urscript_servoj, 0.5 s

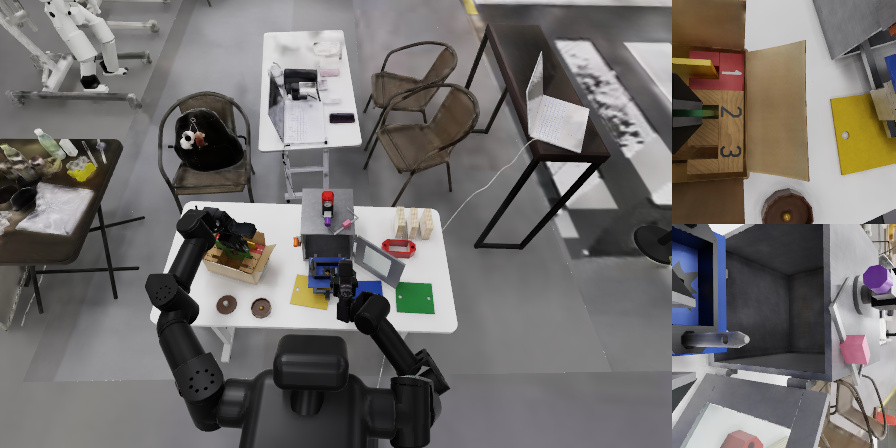R joints -18 -22 34 -119 -60 46 -60, 497 -64 157, 84 6 -54, 8 -100 0, 48. L joints -73 41 -69 -46 -1 -13 -85, 566 322 160, -3 -29 -96, -97 25 -4, 5. Camera -106 -48 1380, 56 2 -83, 6 -100 2
servoj([-0.3168, -0.3768, 0.6016, -2.0741, -1.0518, 0.8109, -1.0489]) # right
rq_move(139) # right
servoj([-1.2770, 0.7125, -1.1978, -0.8071, -0.0121, -0.2271, -1.4839]) # left
rq_move(243) # left

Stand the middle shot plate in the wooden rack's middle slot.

rq_move(137) # right
servoj([-1.2587, 0.6851, -1.2061, -0.7497, -0.0221, -0.2640, -1.4534]) # left
rq_move(255) # left
